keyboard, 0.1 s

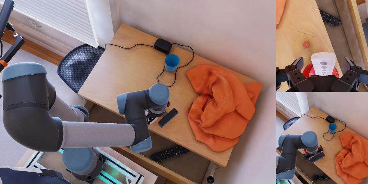R 78 1211 373, 0 100 0, -75 0 -66, 85. Camera 1323, 0 93 38, 100 0 0

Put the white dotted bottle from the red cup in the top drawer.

> f5
